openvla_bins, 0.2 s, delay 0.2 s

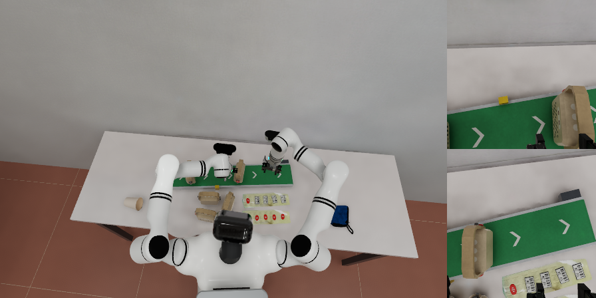R 224 107 1248, 4 42 90, 97 18 -13, 45. L 29 104 1314, 10 10 99, 99 12 -11, 46. Camera 1398, -2 -49 -87

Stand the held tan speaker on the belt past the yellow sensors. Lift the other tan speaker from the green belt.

111 128 132 128 128 128 188 106 131 124 123 125 123 191
